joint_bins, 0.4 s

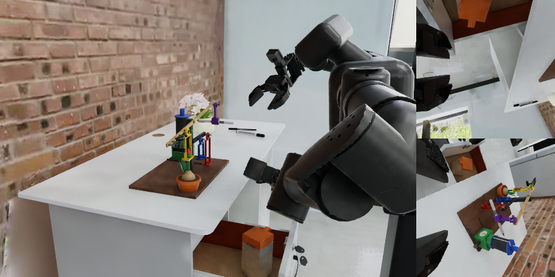R joints 75 -63 -98 -139 -71 42 51, 320 -279 191, 40 69 -61, 87 -50 0, 82. L joints 87 83 42 -154 107 17 5, 145 41 3, 12 -85 -52, -26 -53 81, 30. Camera 55 958 423, 34 -90 -27, -94 -35 0

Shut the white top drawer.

128 128 128 128 128 128 128 254 196 86 95 136 80 87 99 95
